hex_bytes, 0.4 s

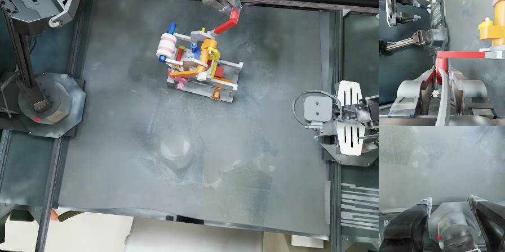R 309 679 130, -23 97 4, 8 -2 100, 50. L 110 638 404, 72 50 -48, -52 85 12, 18. Camera 919, 1 98 19, 100 -1 0

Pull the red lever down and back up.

8008008008008008002B68538626E38B97FE837FFF
